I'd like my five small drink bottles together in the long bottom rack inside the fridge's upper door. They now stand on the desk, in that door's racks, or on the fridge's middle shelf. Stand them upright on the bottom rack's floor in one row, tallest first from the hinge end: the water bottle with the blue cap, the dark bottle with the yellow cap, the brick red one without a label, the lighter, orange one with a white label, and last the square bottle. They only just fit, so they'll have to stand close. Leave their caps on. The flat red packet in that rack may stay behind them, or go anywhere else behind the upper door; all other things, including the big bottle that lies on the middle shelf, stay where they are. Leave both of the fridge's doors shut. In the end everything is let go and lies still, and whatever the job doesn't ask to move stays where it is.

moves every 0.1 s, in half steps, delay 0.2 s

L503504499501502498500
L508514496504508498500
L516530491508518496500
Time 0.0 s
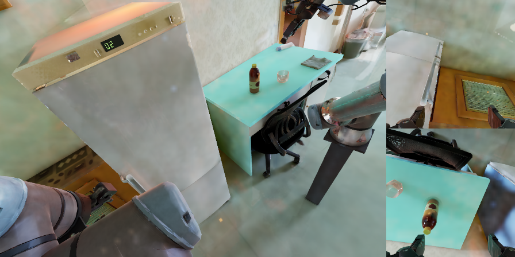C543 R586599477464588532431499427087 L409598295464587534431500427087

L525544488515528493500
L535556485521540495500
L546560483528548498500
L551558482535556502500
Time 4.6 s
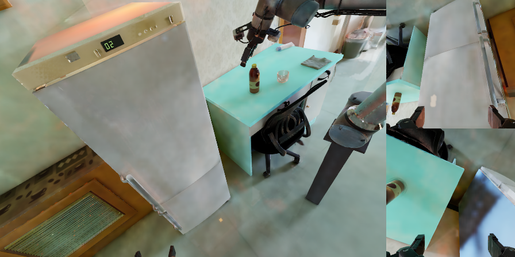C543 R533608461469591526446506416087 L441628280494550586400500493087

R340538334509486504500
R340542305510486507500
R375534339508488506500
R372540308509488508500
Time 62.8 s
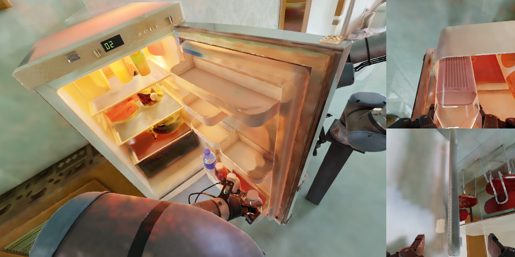C543 R556645343476550417596500473087 L515681326567564538451500587055

L500540500
L500534500
L498530499
L498528499
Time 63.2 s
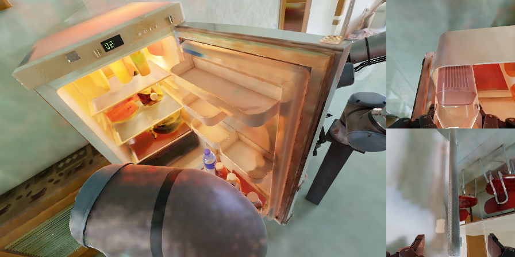C543 R556645343476550417596500473087 L515685326567564538451500587055

L498524499
L500520500
L500516500
L500514500
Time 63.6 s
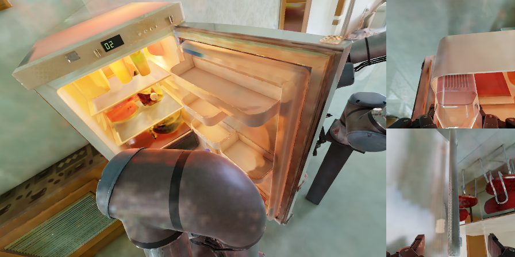C543 R556645343476550417596500473087 L515688326567564538451500587055

L499510502
L499508502
L499504502499500502515
L499502502499500502515
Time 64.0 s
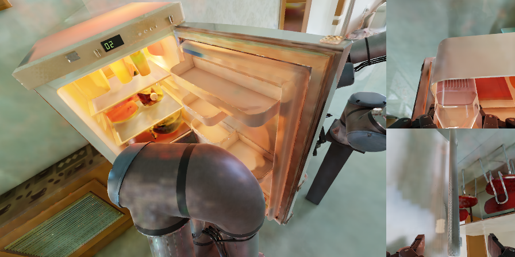C543 R556645343476550417596500473087 L515690326567564538451500587055

L499502502499500502515
L499500502500500500515
L499500502500500500512
hold
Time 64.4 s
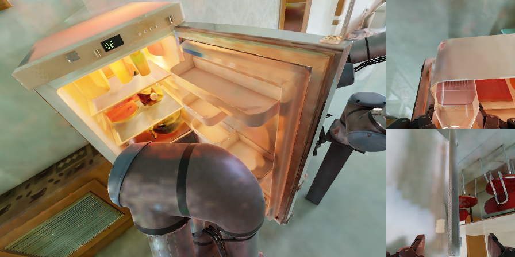C543 R556645343476550417596500473087 L515690326567564537451500587064

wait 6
L497482498
L493466495
L487442491
L480426486
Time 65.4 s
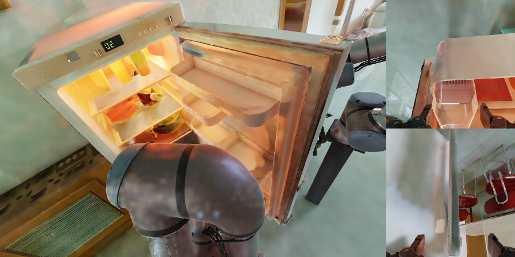C543 R556645343476550417596500473087 L515689326567564537451500587070

L469406481
L461390476
L468410480
L477436484
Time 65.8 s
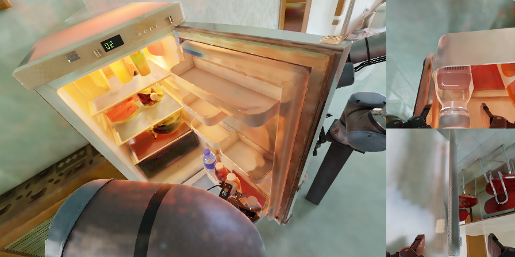C543 R556645343476550417596500473087 L513681325567564537451500587070

L485464490
L493482495
L497492498
L498496499
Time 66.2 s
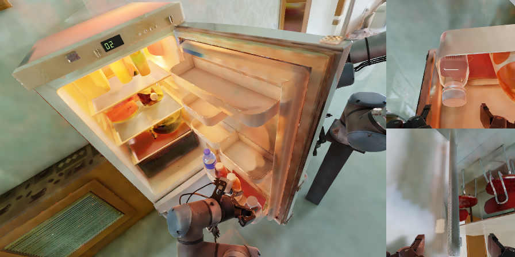C543 R556645343476550417596500473087 L509672323567564537451500587070

hold
hold
hold
hold
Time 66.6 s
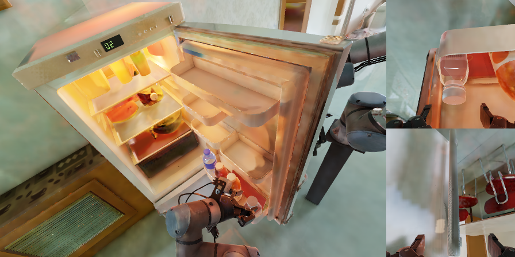C543 R556645343476550417596500473087 L509671322567564537451500587070

hold
L486488531503494495500
L445466598510484482500
L389450659518474474500
L366452670520472470500
L384464634518476478500
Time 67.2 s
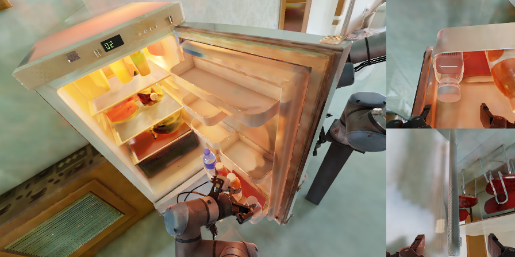C543 R556645343476550417596500473087 L507670327568562540449500586070

L417480586513484485500
L449490545507492493500
L474496521503496495500
L489498509
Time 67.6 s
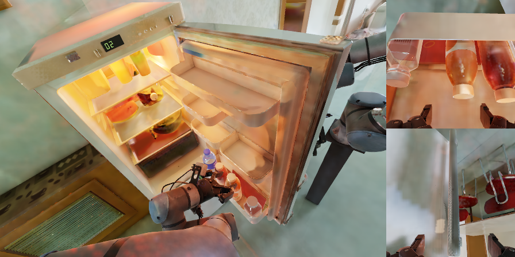C543 R556645343476550417596500473087 L494665344569551551441500580070

L495500504
hold
hold
hold
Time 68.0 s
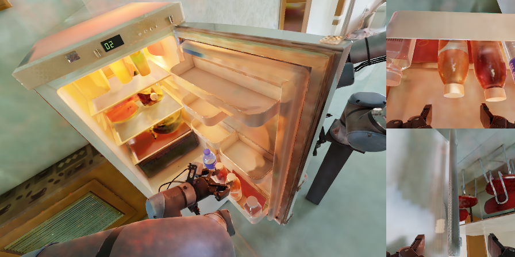C543 R556645343476550417596500473087 L491664346569550552440500580070

hold
hold
L508510503499500502488
L514518507499500502488
L518528512500500500488
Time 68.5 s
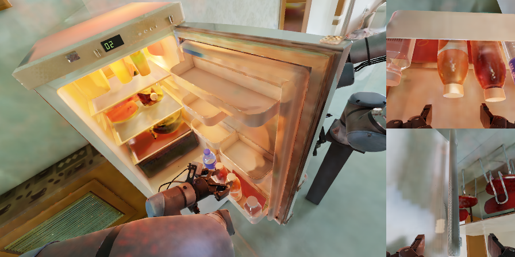C543 R556645343476550417596500473087 L491665346569550552440500580070

L518528512
L520530514
L521532515
L523534516
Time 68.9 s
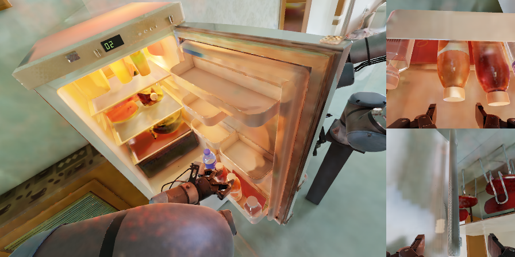C543 R556645343476550417596500473087 L493667347569550552440500580058

L521532515
L516526511
L513520509
L510514507
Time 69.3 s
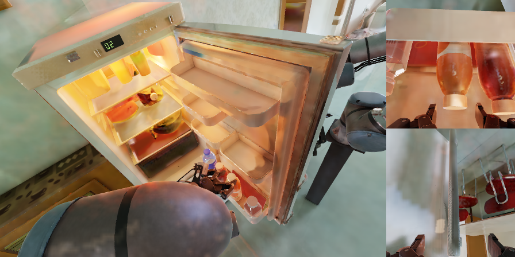C543 R556645343476550417596500473087 L496671349569550552440500580058

L505510506
L504506505500500500460
L502504504500500500460
L501502503500500500460
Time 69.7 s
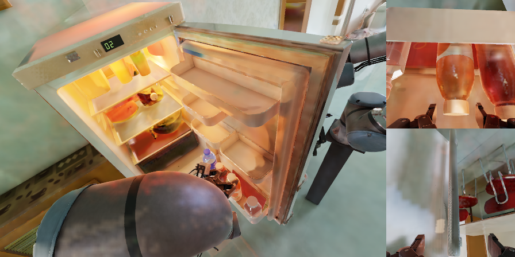C543 R556645343476550417596500473087 L497673350569550552440500580058

hold
L500500500502500501460
L500500500499500502464
L500500500499500502464
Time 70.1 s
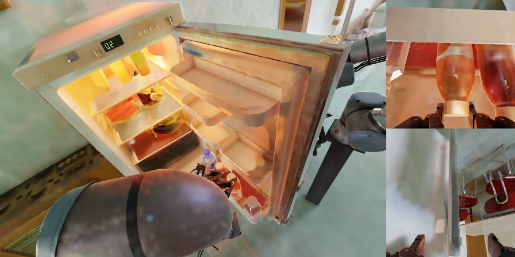C543 R556645343476550417596500473087 L497673350569550552440500580036

L500500500499500502464
hold
hold
hold
